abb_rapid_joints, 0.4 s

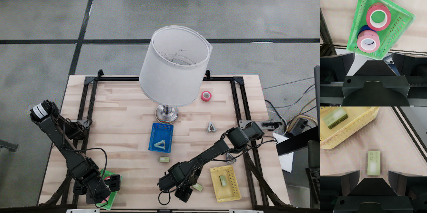R joints 30 136 109 -78 -21 56, -249 -143 42, -19 -38 -91, -88 48 -2, 49. L joints -51 92 65 -47 11 31, -286 277 114, -33 -3 -94, 10 -99 -1, 78. Camera -311 9 1052, 42 1 -91, 1 -100 -1
T_ROB_R: MoveAbsJ [29.6,136.5,109.0,-78.2,-20.7,56.0], vmax, fine, tool0;
T_ROB_R: g_MoveTo 49.1;
T_ROB_L: MoveAbsJ [-51.3,92.2,64.7,-46.9,11.4,31.1], vmax, fine, tool0;
T_ROB_L: g_MoveTo 77.9;

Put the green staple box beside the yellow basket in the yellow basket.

T_ROB_R: MoveAbsJ [29.7,136.6,108.6,-77.5,-20.9,56.4], vmax, fine, tool0;
T_ROB_R: g_MoveTo 48.1;
T_ROB_L: g_MoveTo 78.5;
